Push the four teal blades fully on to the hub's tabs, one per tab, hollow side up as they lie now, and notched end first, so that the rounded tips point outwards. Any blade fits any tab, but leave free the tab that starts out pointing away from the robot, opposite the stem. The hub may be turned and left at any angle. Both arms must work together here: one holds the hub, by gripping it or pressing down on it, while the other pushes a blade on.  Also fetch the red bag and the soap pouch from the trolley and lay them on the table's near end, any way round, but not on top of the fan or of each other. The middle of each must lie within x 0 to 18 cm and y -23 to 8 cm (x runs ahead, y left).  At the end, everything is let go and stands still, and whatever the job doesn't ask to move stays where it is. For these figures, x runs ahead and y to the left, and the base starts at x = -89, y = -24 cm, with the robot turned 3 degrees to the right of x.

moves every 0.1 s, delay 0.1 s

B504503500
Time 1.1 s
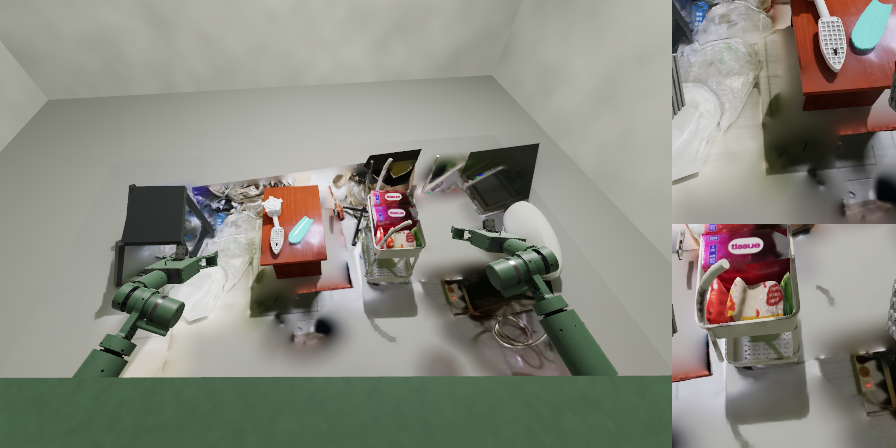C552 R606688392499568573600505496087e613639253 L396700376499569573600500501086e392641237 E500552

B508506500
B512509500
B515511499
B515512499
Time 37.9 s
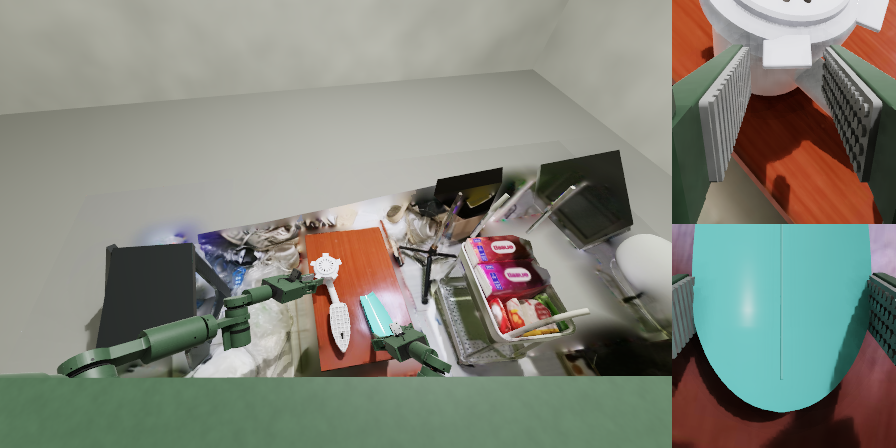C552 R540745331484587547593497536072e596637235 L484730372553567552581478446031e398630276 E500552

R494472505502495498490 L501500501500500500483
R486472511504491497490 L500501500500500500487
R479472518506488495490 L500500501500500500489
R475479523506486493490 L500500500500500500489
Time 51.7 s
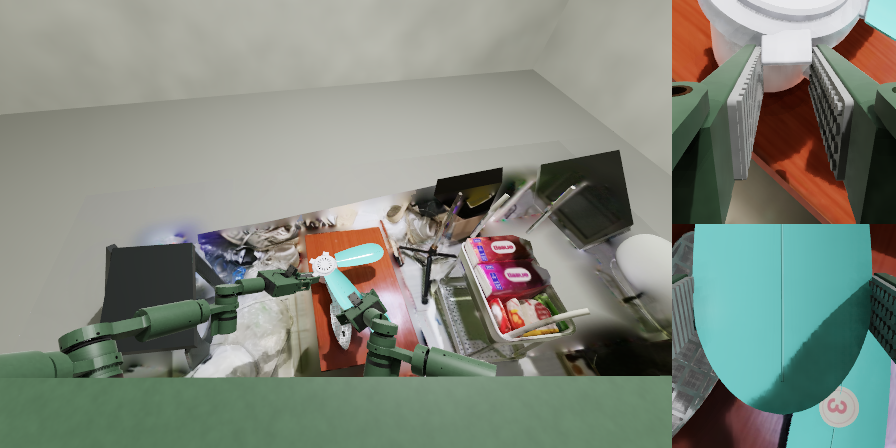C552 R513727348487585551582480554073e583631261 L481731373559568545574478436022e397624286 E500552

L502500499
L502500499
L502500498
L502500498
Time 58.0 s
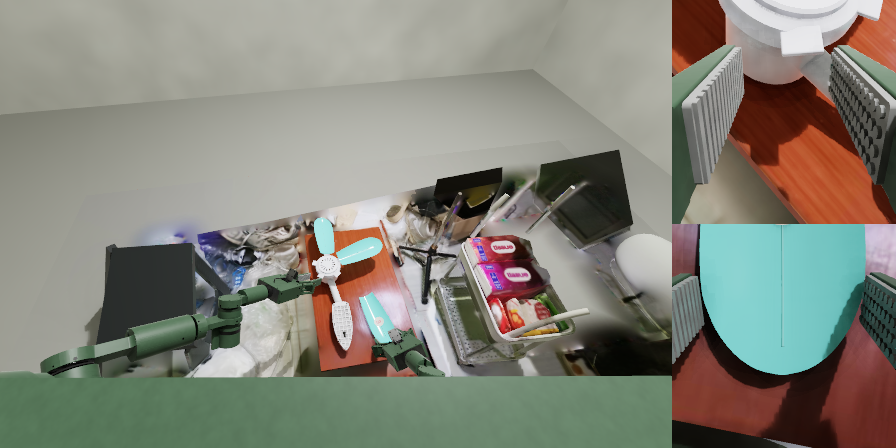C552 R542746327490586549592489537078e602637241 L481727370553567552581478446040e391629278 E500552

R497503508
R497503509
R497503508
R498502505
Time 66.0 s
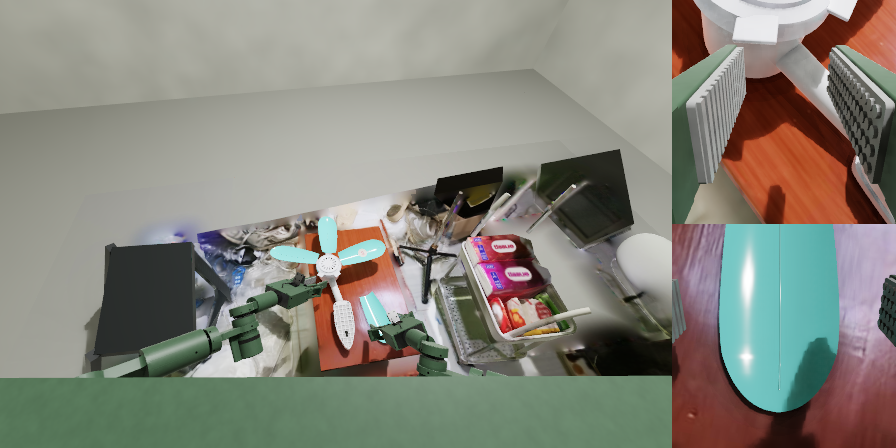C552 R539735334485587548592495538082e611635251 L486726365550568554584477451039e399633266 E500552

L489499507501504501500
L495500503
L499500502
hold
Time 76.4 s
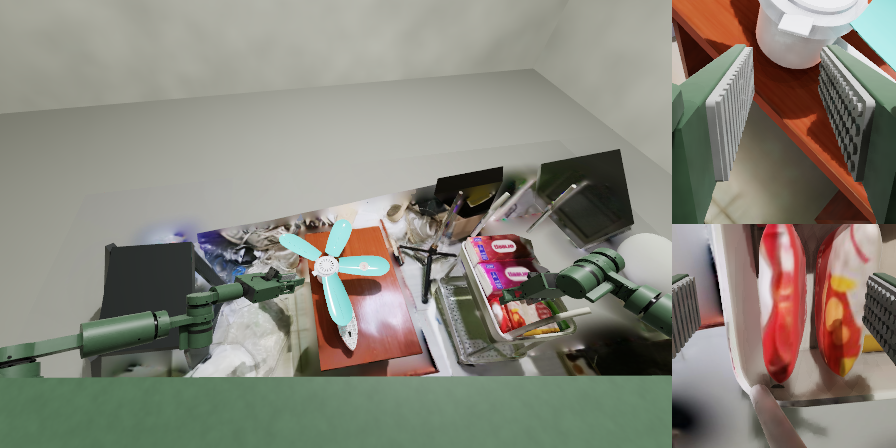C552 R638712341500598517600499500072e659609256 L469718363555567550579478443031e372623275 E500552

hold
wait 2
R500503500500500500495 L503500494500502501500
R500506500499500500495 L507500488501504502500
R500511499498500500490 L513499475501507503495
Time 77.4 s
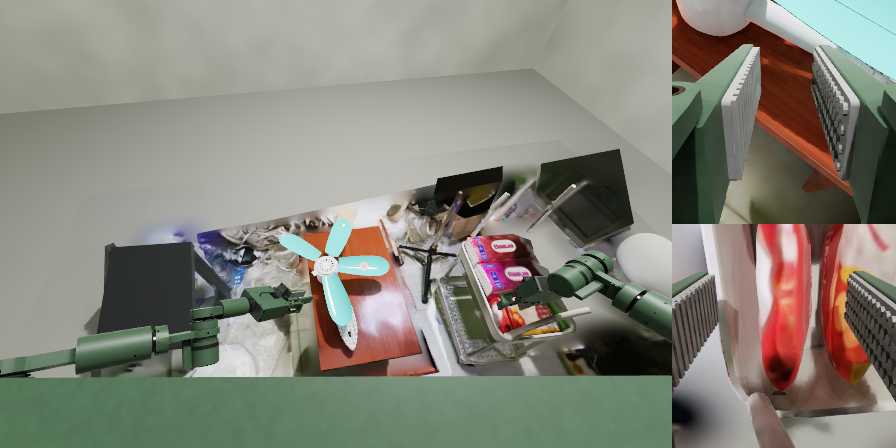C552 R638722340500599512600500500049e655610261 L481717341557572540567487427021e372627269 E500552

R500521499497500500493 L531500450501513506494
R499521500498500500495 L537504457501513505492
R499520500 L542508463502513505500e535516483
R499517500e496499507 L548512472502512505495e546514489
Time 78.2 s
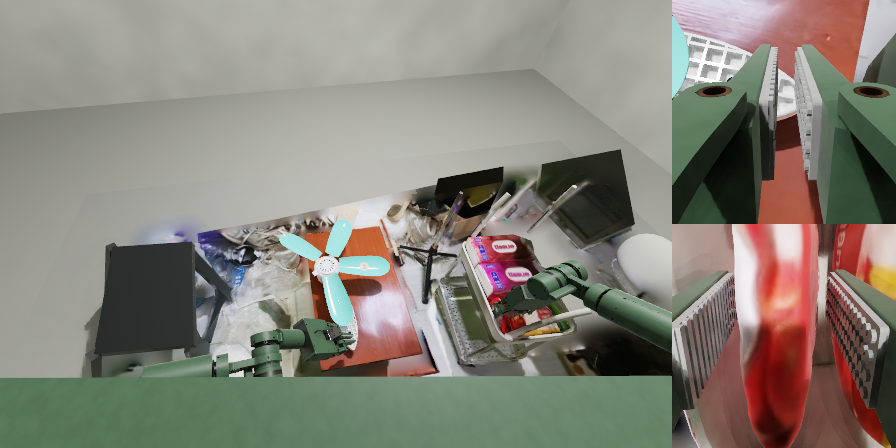C552 R638737339501600509600500500041e649612267 L517726315555581522536500407008e402635261 E500552

R500504500 L519504494500503501500
R499502500500500500471e503496503 L508502498e513501493
R499501500500500500471e504495503 L502500500e506502492
R501500501500500500481 L501501498
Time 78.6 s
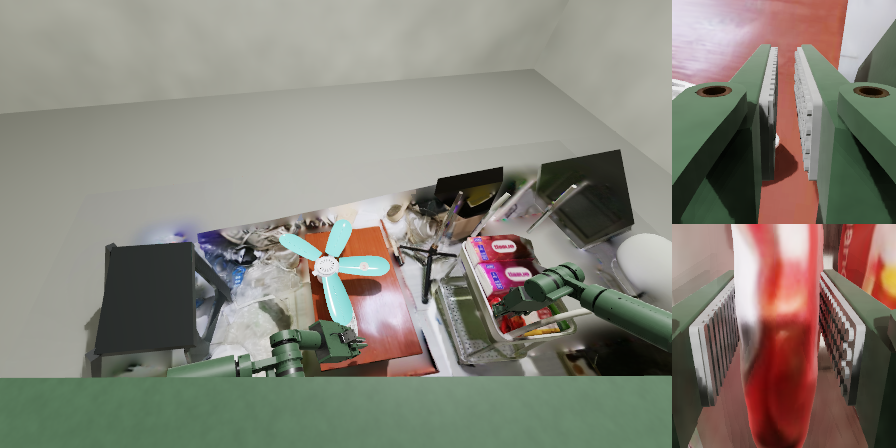C552 R638738339500600508600500500029e649612268 L521727313555581520534501406008e410635260 E500552

R501500500500500500486
R500500500500499500486
R500500500500500500486
hold
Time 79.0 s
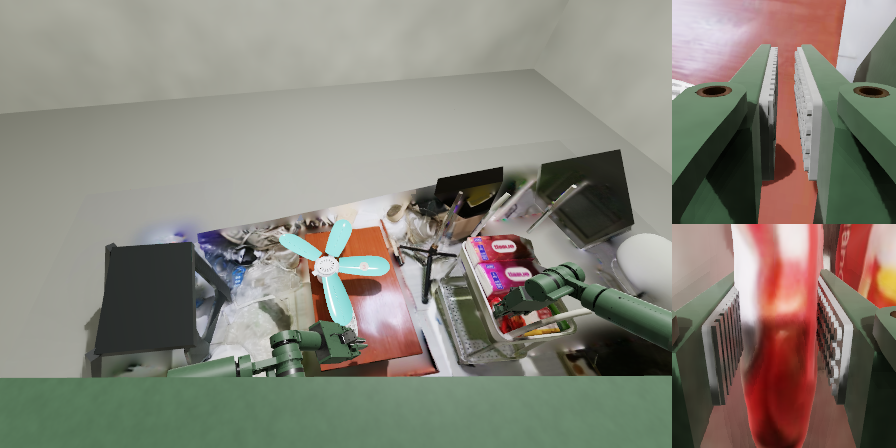C552 R638738339500600508600500500027e649612268 L521727313555581520534501406008e410635260 E500552

hold
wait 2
R500495501 L502504501
R500489502 L503508501
R500476503 L506517502
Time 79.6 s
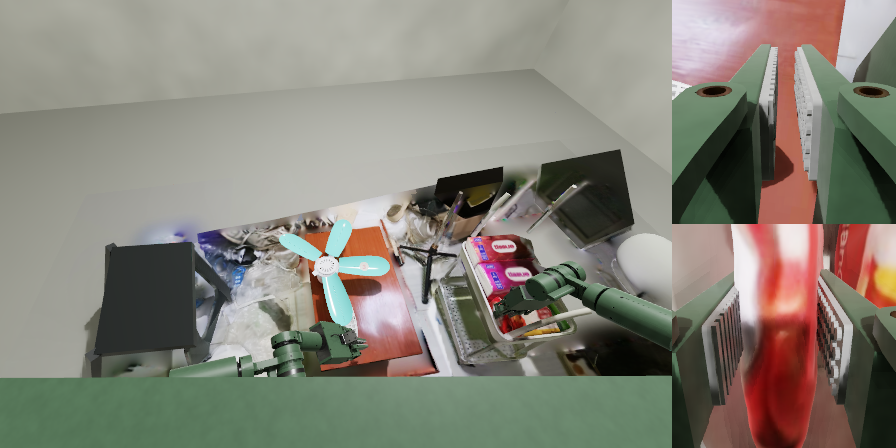C552 R638736339500600508600500500027e650611268 L522728313555581520534500406008e412634260 E500552

R500465504 L508525502e528497490
R501456504 L508526502e532496489
R501450503e523477495 L509528499
R500449503e521477496 L501518500
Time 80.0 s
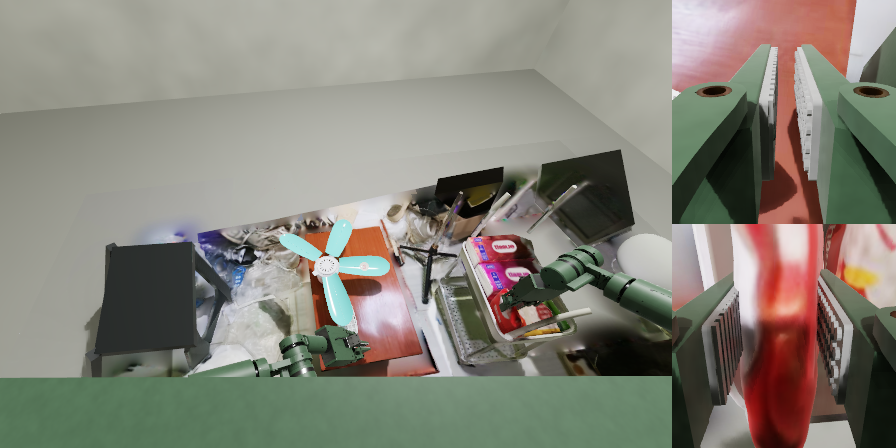C552 R638720340500600508600500500027e657605266 L525739314555581520534501406008e421633257 E500552

R501449503 L493508500
R489455509 L489504498e496505489
R477462515 L488501497e494506485
R459481513 L488499496
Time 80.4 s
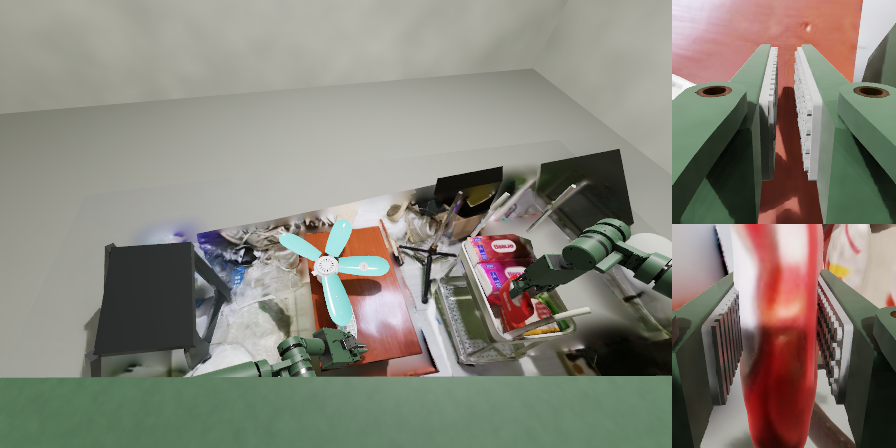C552 R635699342501600508600499499027e661598268 L522743314555581520533501406008e422633256 E500552

R445499509 L486497497
R439506501 L485486495
R438508496 L486476494
R440509491500498500490 L479471492e477509473
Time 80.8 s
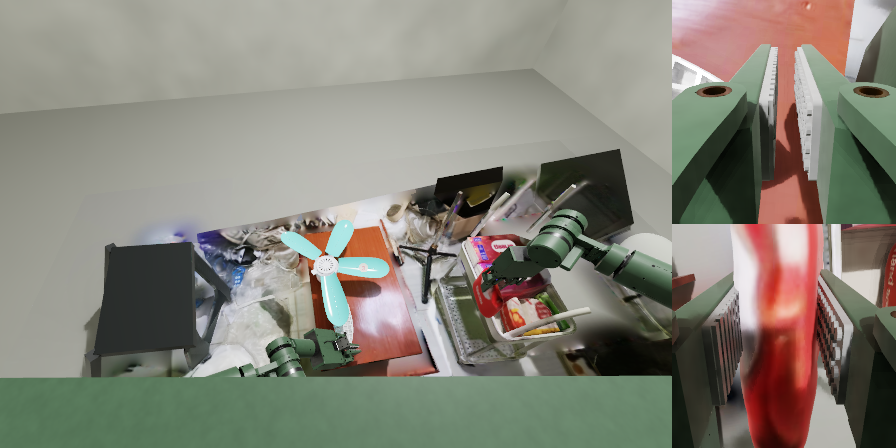C552 R611698345501600509600499499027e653603276 L517738312555581520534501406008e414636250 E500552

R443509488e471521507 L472468491e474508469
R443509485e469522505 L473470491
R440509483 L474472492
R441509483500498501490 L482481494
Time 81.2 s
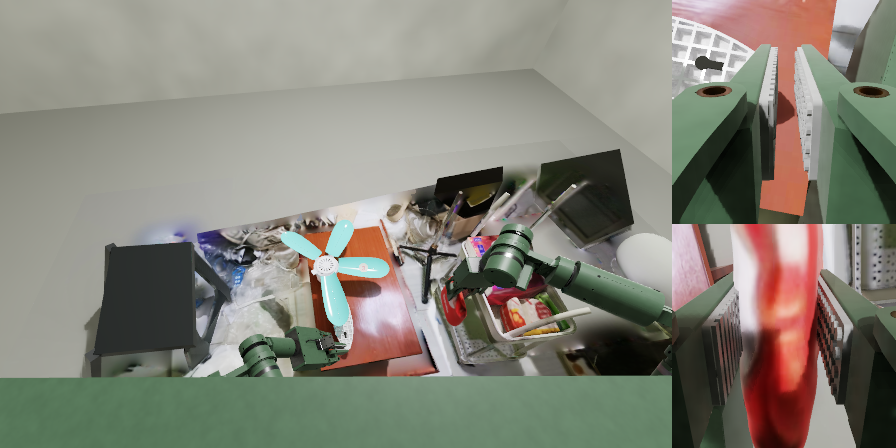C552 R586702339501600509600499500027e639611280 L505724309555581520534501406008e404639240 E500552

R441510483 L489490496
R445513484 L495495498e502501489
R448515486 Le508500490
R448520489
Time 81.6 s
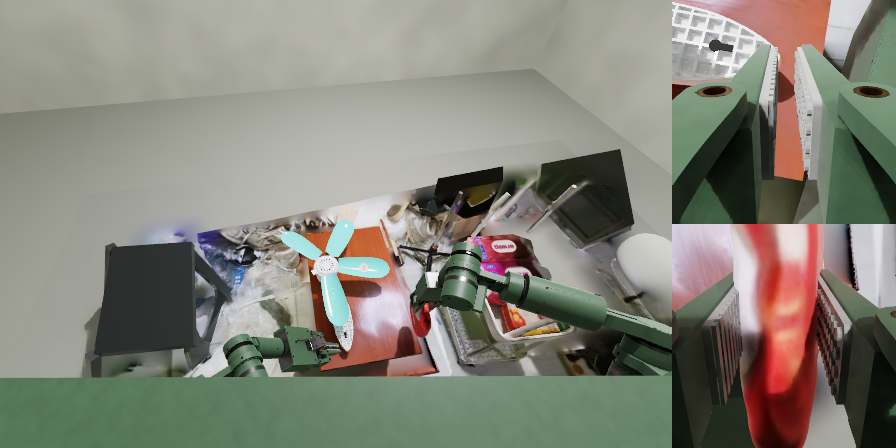C552 R561707332500600509600500501027e623616283 L501719307555581520534501406008e400640237 E500552

R449525491e453513497
R454531493e453512494
R457535494
R466531496
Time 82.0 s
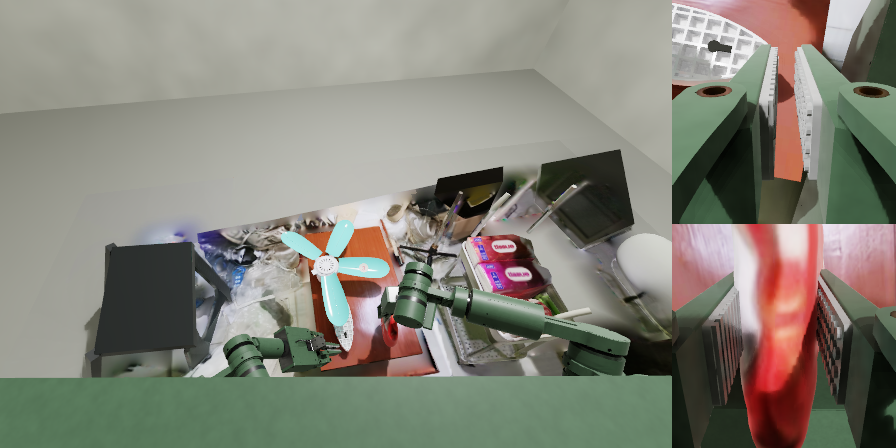C552 R540719329500600509600500502027e604621282 L501719307555581520534501406008e401640236 E500552

R472528497 Le505500495
R484523498 Le506500494
R495517499
R499511499
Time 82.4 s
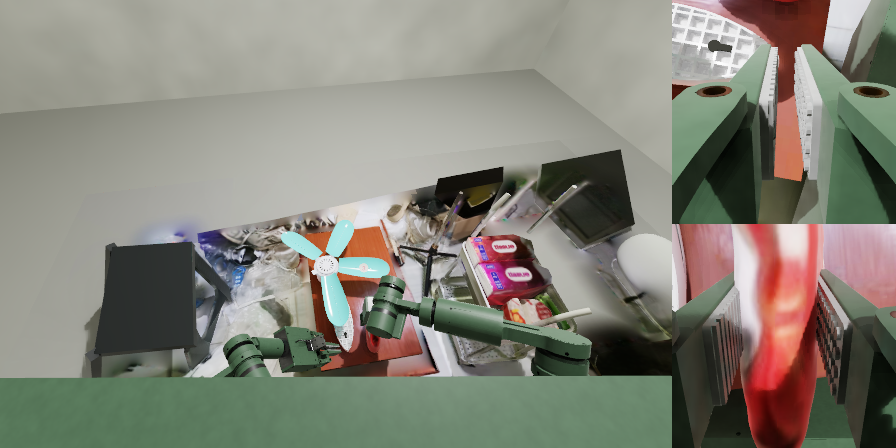C552 R530731328500600509600500502027e591621281 L501719307555581520534501406008e402640234 E500552

R500506499
R500503500
hold
hold
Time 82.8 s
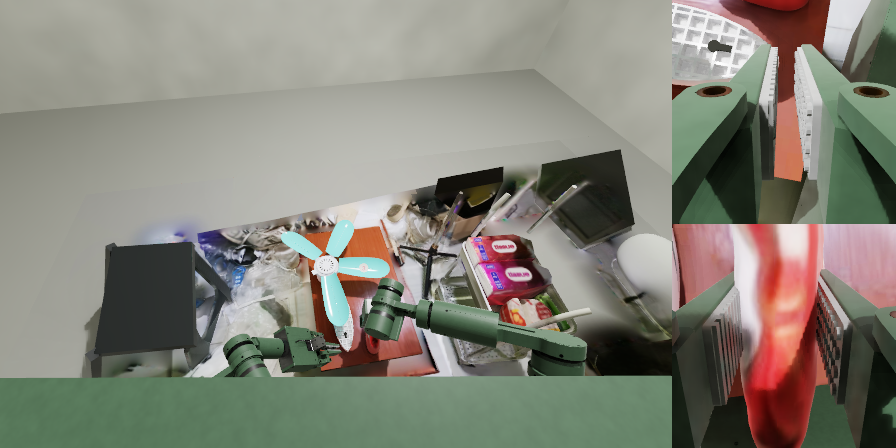C552 R530733328500600509600500502027e589621280 L501719307555581520534501406008e402640234 E500552

hold
R500500500500499500505
hold
R500497500500500500525
R500495500500500500525
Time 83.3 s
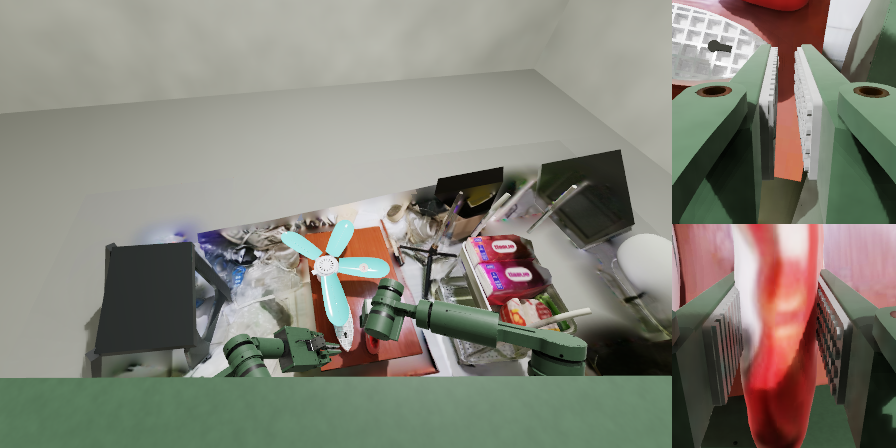C552 R530733327500600509600500503029e590621280 L501719307555581520534501406008e402640234 E500552

R500484500500500500519
R500473500
R506469503
R513467505
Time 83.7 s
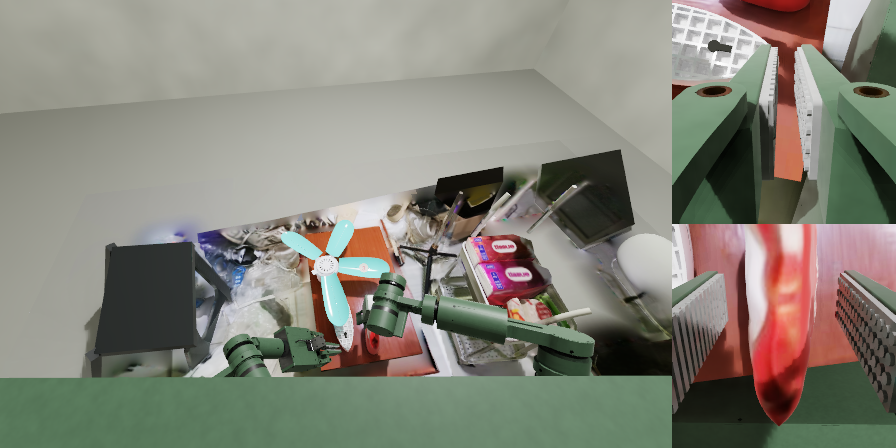C552 R531724327500600508600500503050e594621282 L501719307555581520534501406008e402640234 E500552

R533479509502501500500
R550493513503502500500
R558497513502502500500
R559496513502502500500e543503486
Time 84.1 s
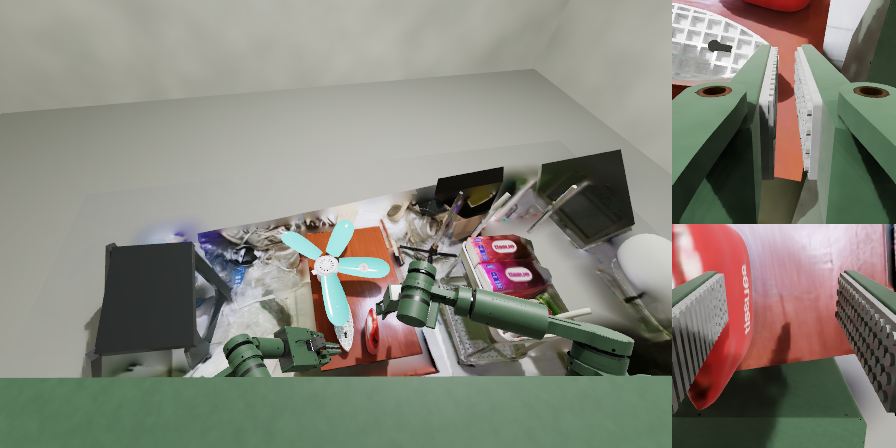C552 R547716332500599511600500501050e610621282 L501719307555581520534501406008e402640234 E500552

R560496513502503500500e540502483
R559497512
R560497513502502499500
R559496513503502499500
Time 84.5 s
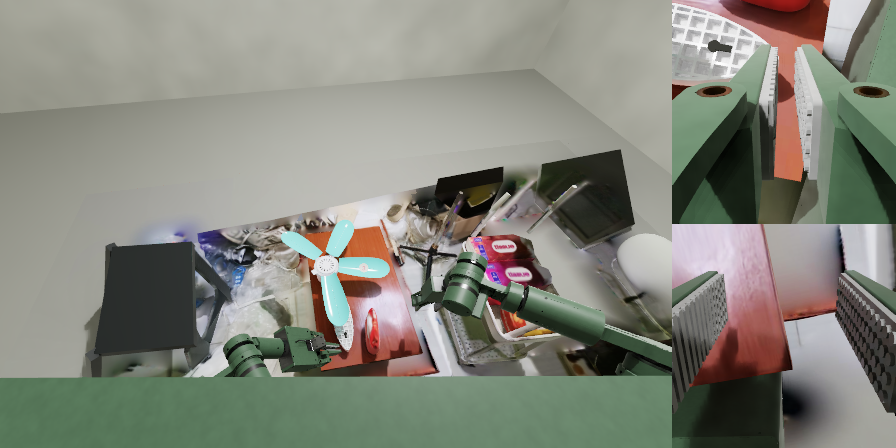C552 R573714338500599514600500498050e628620276 L501719307555581520534501406008e402640234 E500552

R559497511502502500500
R560497510502503500500
R561497507
R561498504500501499505e526492481
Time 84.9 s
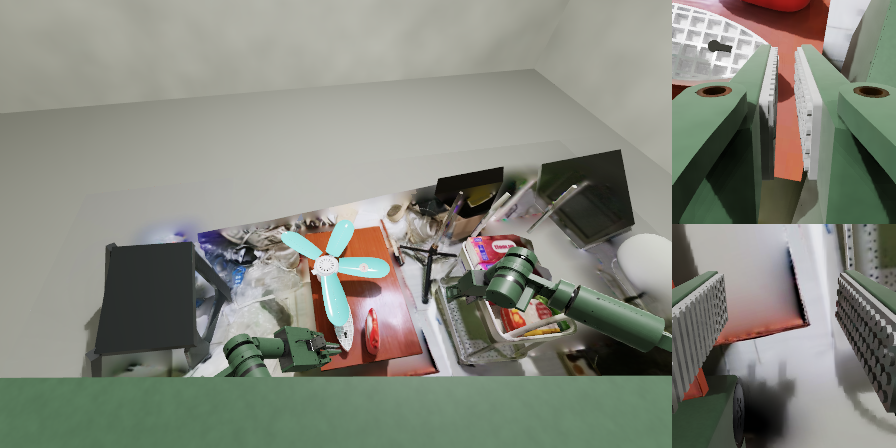C552 R599713343500599517600500495050e644615270 L501719307555581520534501406008e402640234 E500552

R561499501500501499509e523492479
R560500498500500500509
R561500497500500500511
R561500496500501500507
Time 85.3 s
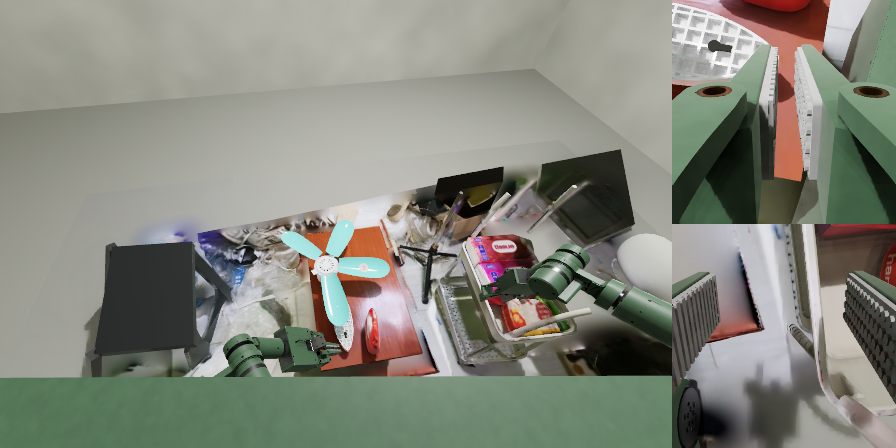C552 R629712343501598517600500496059e656609261 L501719307555581520534501406008e402640234 E500552

R556500496500501500509
R551500496500501499506
R535500497500500499507
R521500499
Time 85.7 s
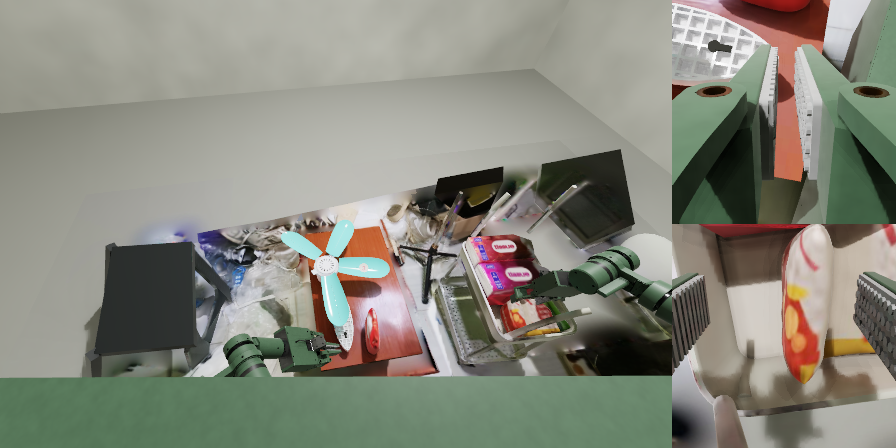C552 R648712342501598517600500495066e662605257 L501719307555581520534501406008e402640234 E500552

R510500500
R502499500
hold
hold
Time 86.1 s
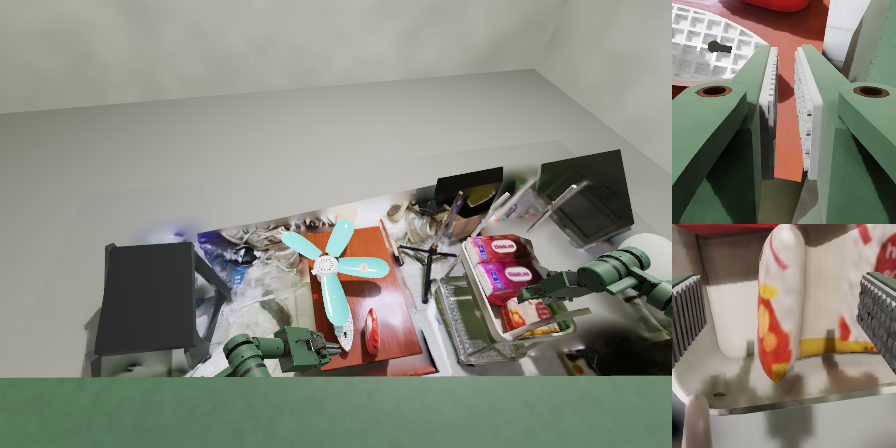C552 R652712342501598517600500495068e663604256 L501719307555581520534501406008e402640234 E500552

hold
R500505500499501500500
R500509499
R499518498497500501496
R500526497495500501500
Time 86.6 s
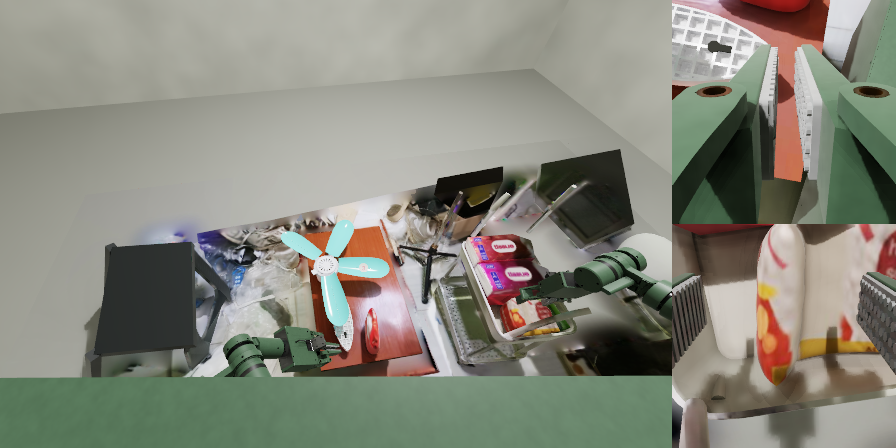C552 R652716341501599516600500494068e662605258 L501719307555581520534501406008e402640234 E500552

R499528498496501500492e487505519
R499529498496501500495e486504520
R500527499497501500500
R499526500
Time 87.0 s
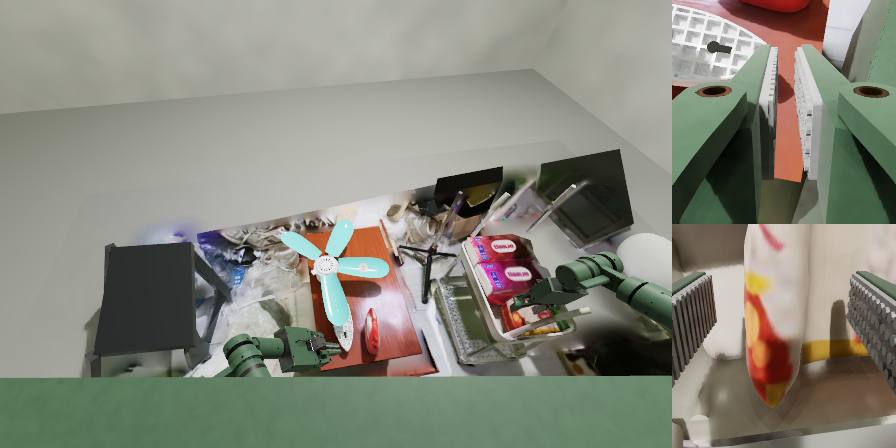C552 R652728340501600509600500493060e656608265 L501719307555581520534501406008e402640234 E500552

R499522500
R499518500
R499513500
R499507500e499496507
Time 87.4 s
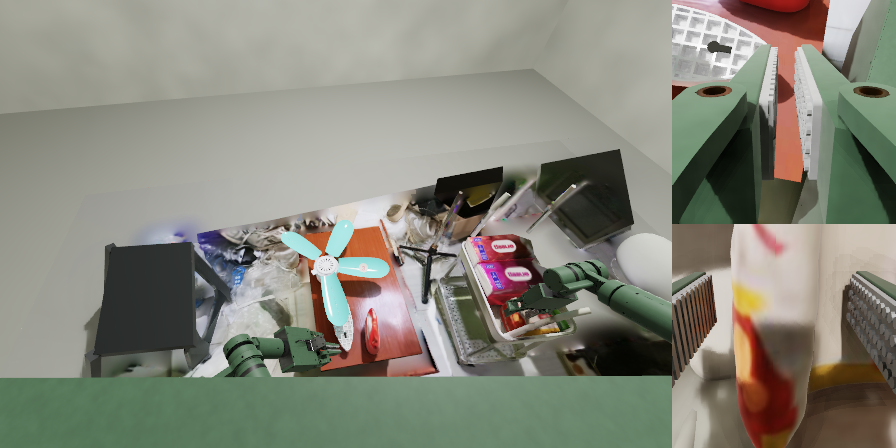C552 R652737340501600509600500493060e650611268 L501719307555581520534501406008e402640234 E500552

R500503500500499500460e502494505
R502500500500500500460
R500500500500500500464
R500500500500500500482
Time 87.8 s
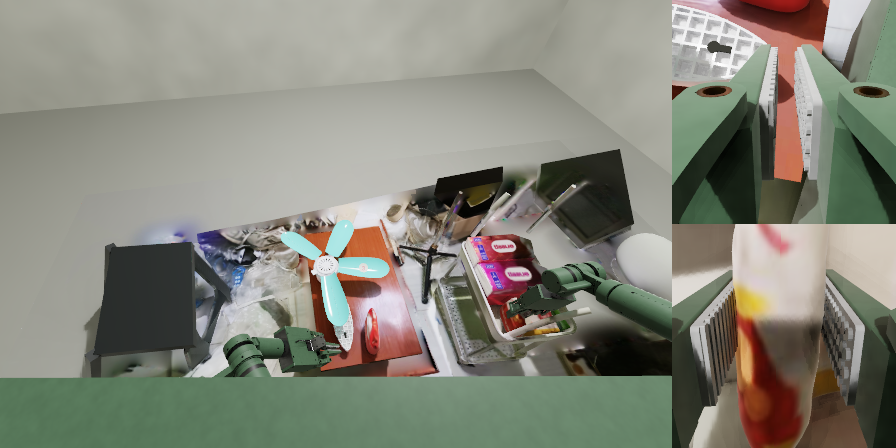C552 R651738340501600509600500493032e650610270 L501719307555581520534501406008e402640234 E500552

R500500500500500500481
R500500500500500500481
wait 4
R500495500
R500489500
R501476501
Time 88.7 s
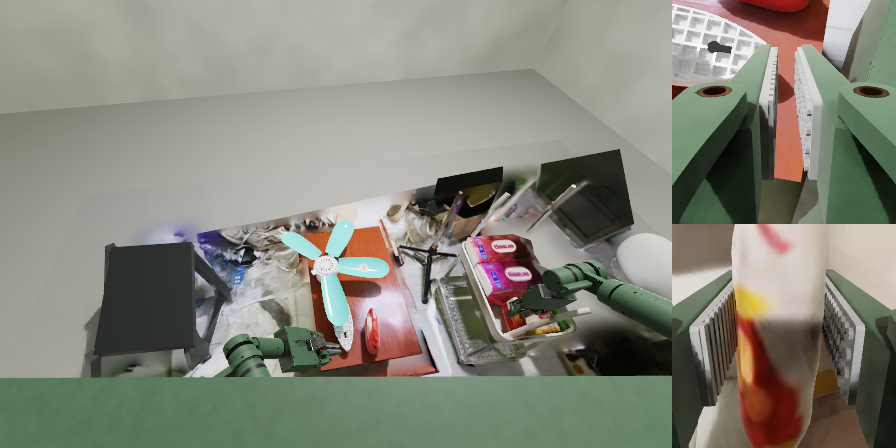C552 R651737340501600509600500493032e652609269 L501719307555581520534501406008e402640234 E500552

R501465502
R501456502
R501450502e525474492
R501448503e522474494
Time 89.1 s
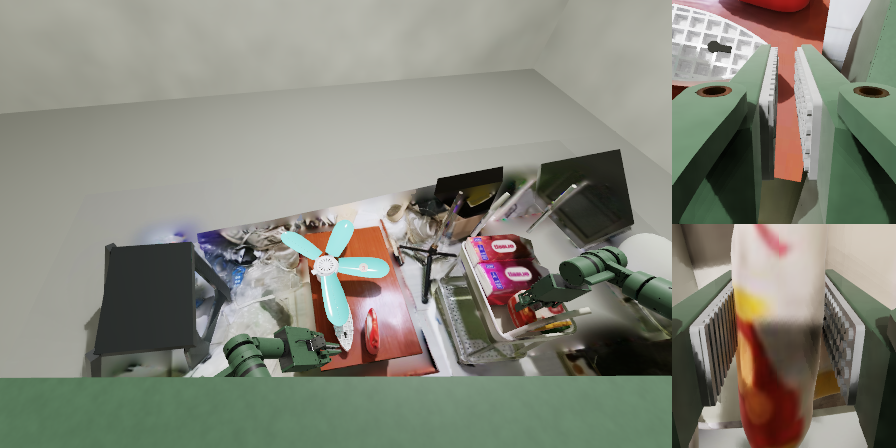C552 R651720340500600508600500493032e660602266 L501719307555581520534501406008e402640234 E500552

R501448503
R490455512
R479462520
R461480517
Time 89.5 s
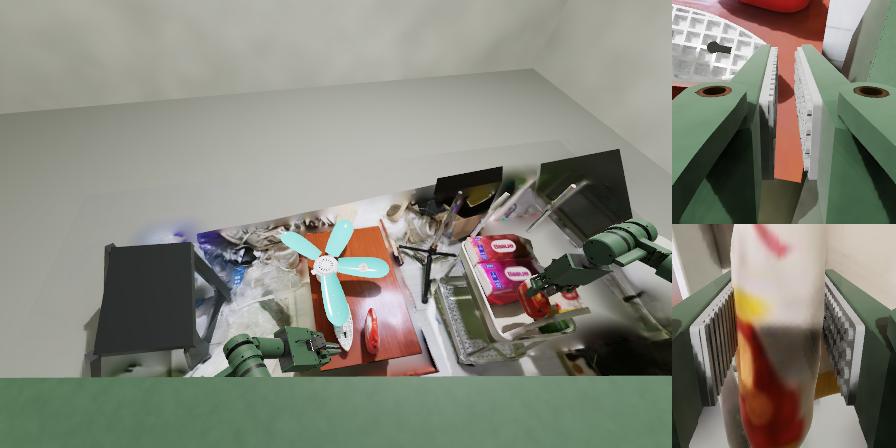C552 R648699343501600508600500493032e665595266 L501719307555581520534501406008e402640234 E500552

R447496512
R441501508
R439503508
R439505505
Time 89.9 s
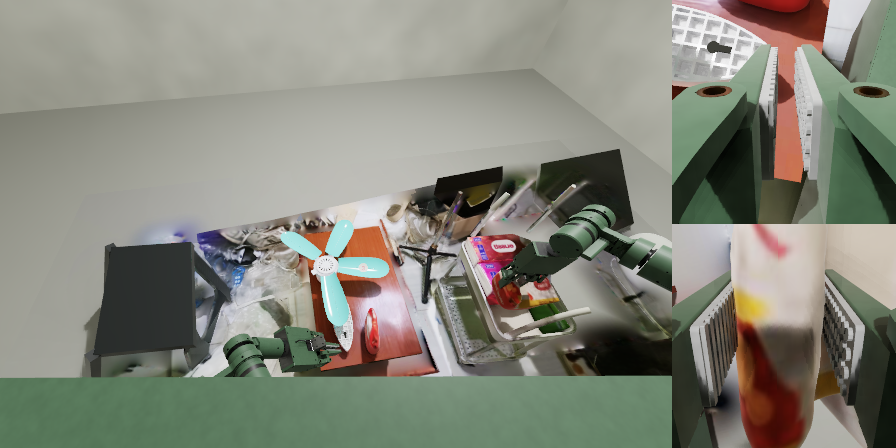C552 R625697348501600509600500492032e658598274 L501719307555581520534501406008e402640234 E500552

R439505502
R441507495500498500490e470519513
R443509489500496500490e471520507
R444512480500496500490
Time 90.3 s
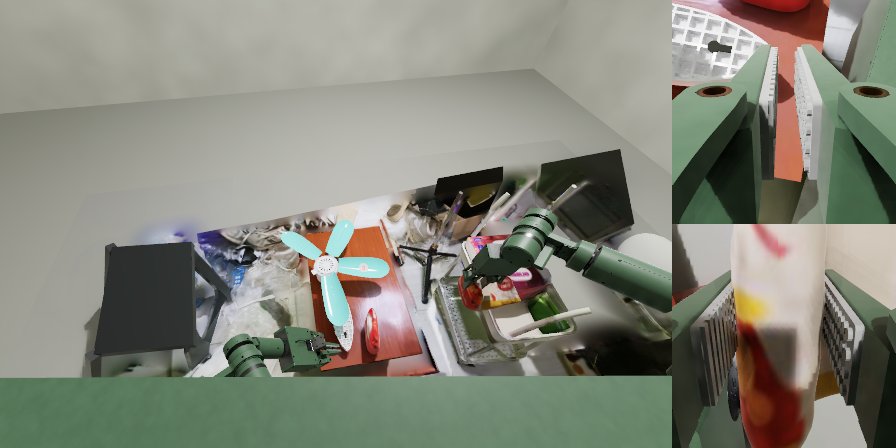C552 R599700347501600509600499494032e646605281 L501719307555581520534501406008e402640234 E500552

R447514475500496500490
R450517475500495501490
R453519477500495501490
R454524481500497500490
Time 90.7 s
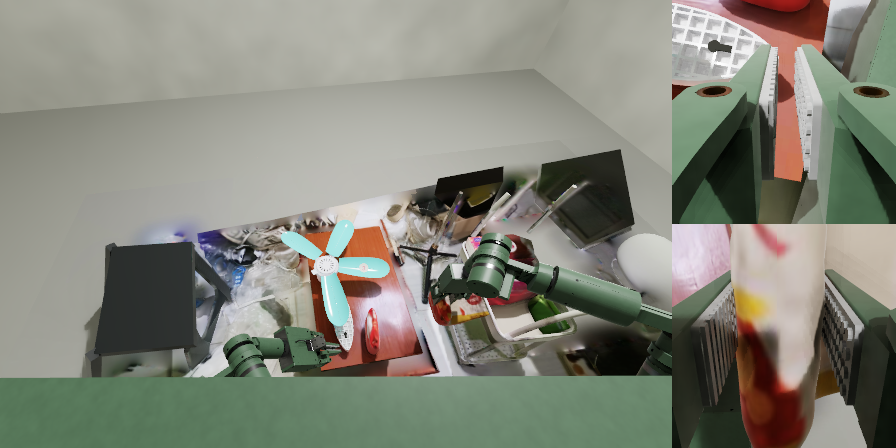C552 R577706337500600509600500500031e634612282 L501719307555581520534501406008e402640234 E500552

R453528485
R455532490e458518498
R458535495e455516497
R464532496
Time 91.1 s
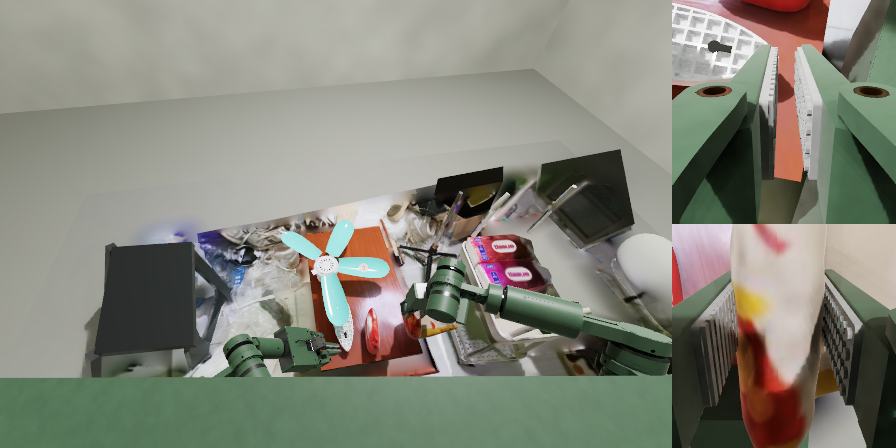C552 R555722331500600509600500502031e617619282 L501719307555581520534501406008e402640234 E500552

R471528497
R485523498
R496518499
R499511499
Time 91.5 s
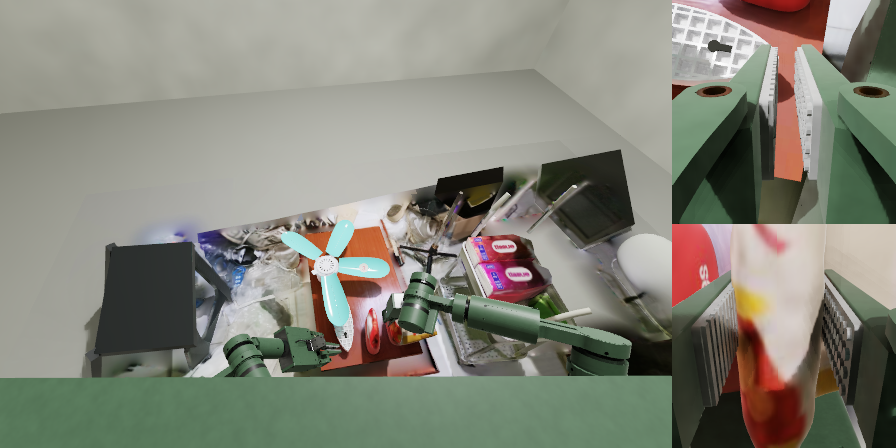C552 R548731331500600509600500502031e607622281 L501719307555581520534501406008e402640234 E500552

R499506499
R499503500
hold
hold
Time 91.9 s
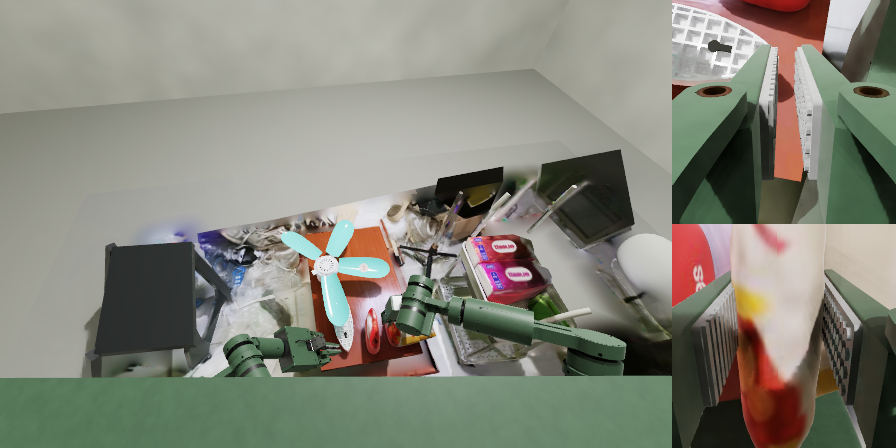C552 R548734331500600509600500502031e605622281 L501719307555581520534501406008e402640234 E500552

hold
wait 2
R500498500500499500521 L500500500500500500511
R500495500500499500521 L500500500500500500511
R501485501500500500518 L500500500500500500524
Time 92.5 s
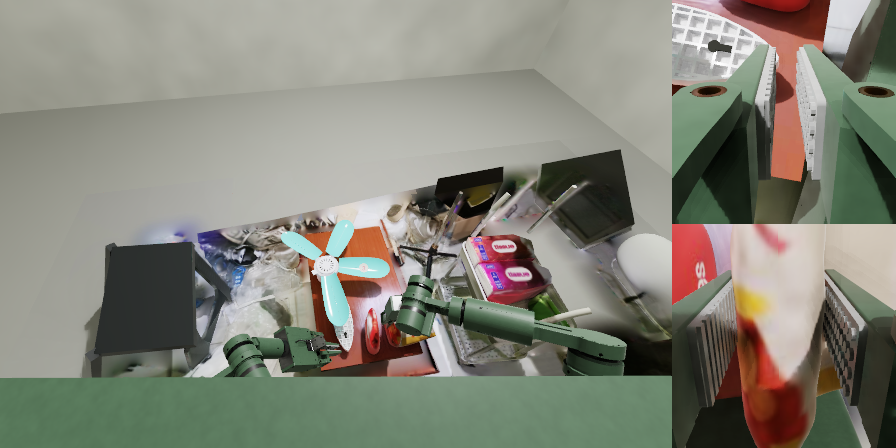C552 R547733330500600509600500503040e606622281 L501719307555581520534501406012e402640234 E500552

R501477501500501500505 L500500500500500500518
R502467501 L500500500500500500527
R503458501 L500500500500500500518
R509460502500500500520 L500500500500500500526
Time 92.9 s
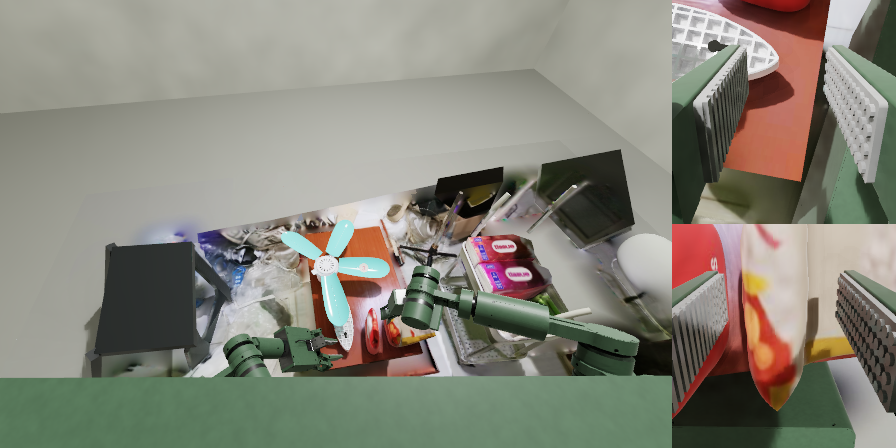C552 R548721330500600509600500503050e610620283 L501719307555581520534501406040e402640234 E500552

R515464503500500500520 L500500500500500500518
R513475503500500500521 L500500500500500500523
R508484502500500500510e508501497 L500500500500500500515
R504492501500500500505e503503496 L500500500500500500514
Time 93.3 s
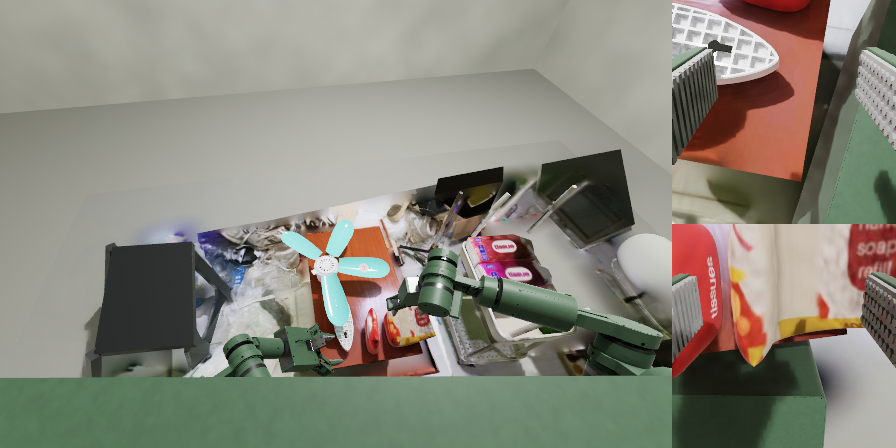C552 R553707331500600508600499503072e616618285 L501719307555581520534501406066e402640234 E500552

L500500500500500500508
L500501500500500500505
L500501500
Le504500497
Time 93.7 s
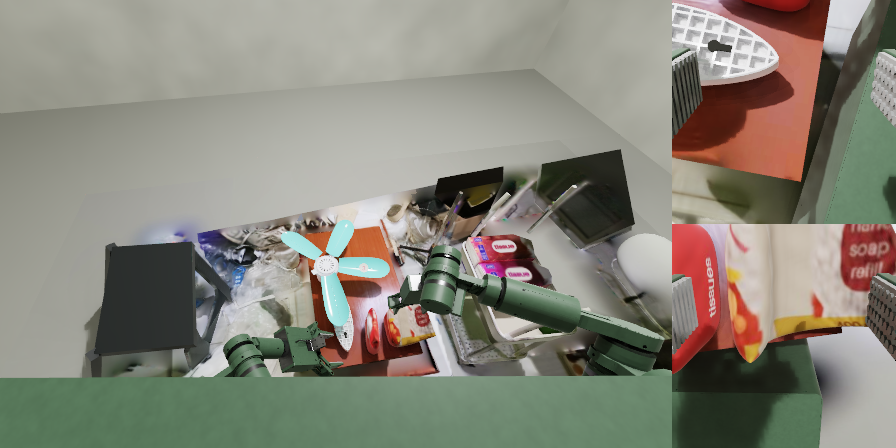C552 R554706331500600508600499503074e617618284 L501719307555581520534501406075e402640234 E500552

Le504500497
hold
hold
hold
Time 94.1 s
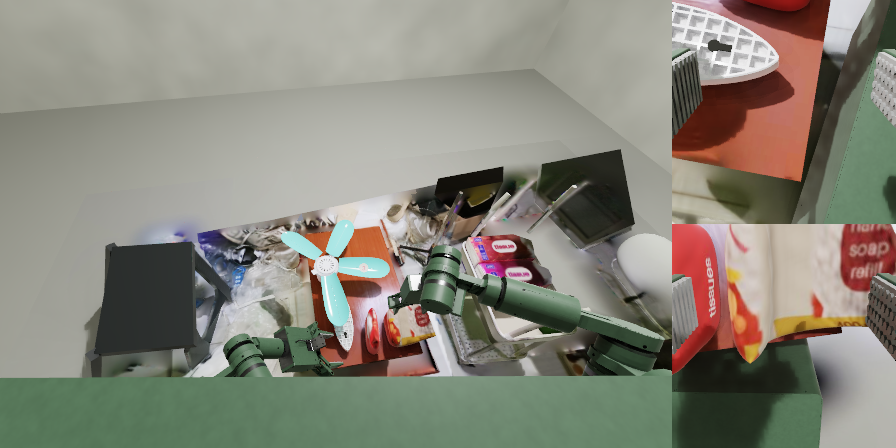C552 R554706331500600508600499503074e617618284 L501719307555581520534501406075e403640234 E500552

hold
hold
hold
hold
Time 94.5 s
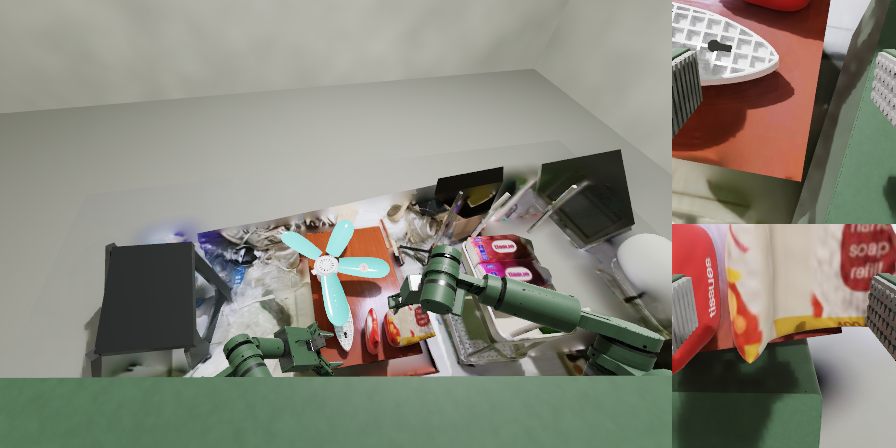C552 R554706331500600508600499503074e617618284 L501719307555581520534501406075e403640234 E500552

hold
hold
hold
hold
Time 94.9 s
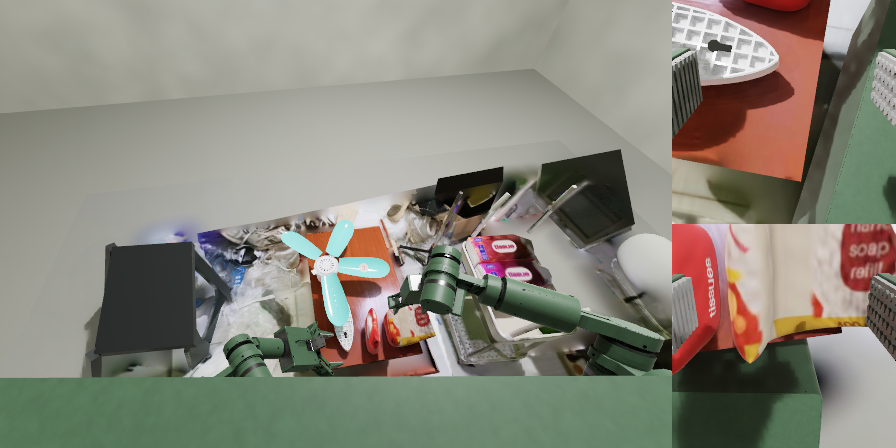C552 R554706331500600508600499503074e617618284 L501719307555581520534501406075e403640234 E500552

hold
hold
hold
hold
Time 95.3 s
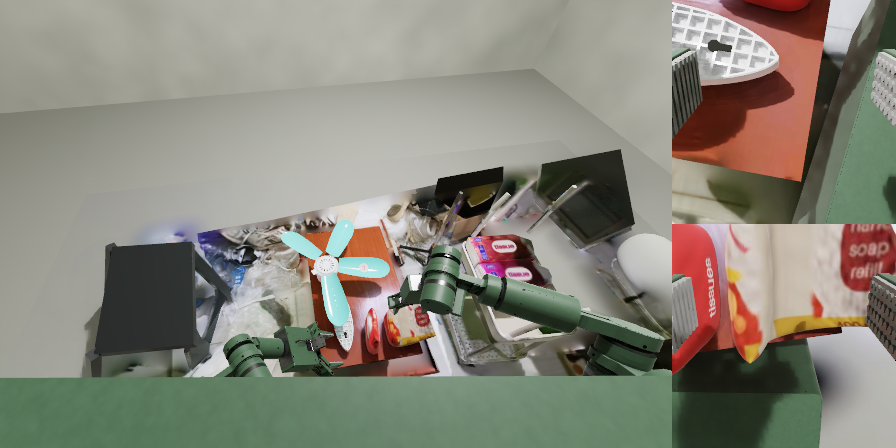C552 R554706331500600508600499503074e617618284 L501719307555581520534501406075e403640234 E500552

done
